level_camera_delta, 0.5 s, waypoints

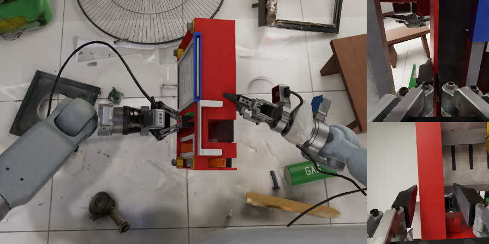R 94 827 313, -92 -23 31, -18 97 19, 46. L 45 899 277, 98 17 3, 0 20 -98, 3. Camera 1183, 0 96 30, 100 0 0

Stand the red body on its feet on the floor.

R486496504500500500496 L500500500500500500497
